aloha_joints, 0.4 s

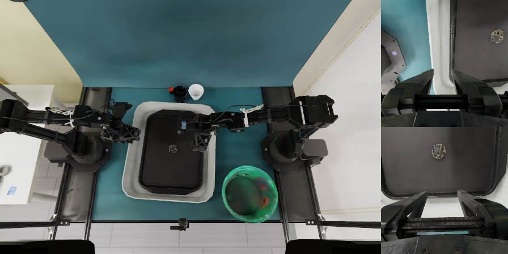R joints -2 3 15 -1 52 3, 18 -37 169, 3 35 -94, 100 -9 0, 52. L joints 2 -29 44 -1 69 -83, 6 254 167, -2 -10 -99, -5 -99 11, 32. Camera -310 -18 1065, 39 0 -92, 0 -100 0
[0.044, -0.510, 0.768, -0.025, 1.209, -1.457, 0.49, -0.036, 0.055, 0.253, -0.013, 0.905, 0.051, 0.79]

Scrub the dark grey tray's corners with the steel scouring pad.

[0.049, -0.513, 0.760, -0.019, 1.207, -1.459, 0.48, -0.025, 0.045, 0.253, -0.012, 0.900, 0.052, 0.79]
